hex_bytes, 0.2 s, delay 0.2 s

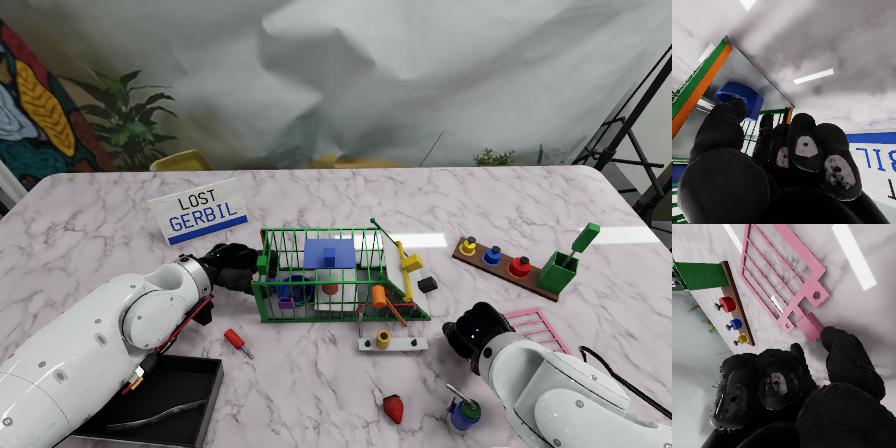R 247 577 257, 21 98 5, 21 0 -98, 39, tips -7 -123 199, -10 -177 196, 4 -124 127, 12 -119 122, 28 -129 114. L -125 571 378, 70 70 -11, 2 13 99, 28, tips -26 137 185, -28 174 184, -11 135 117, 3 131 110, 8 131 91. Camera 615, 1 73 69, 100 -1 0

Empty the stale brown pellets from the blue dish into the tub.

8038018088008008008ED8008008008008008008008008008008008008008008008078057FB8047F7804FFF800800800800800800800800800800800800800800800
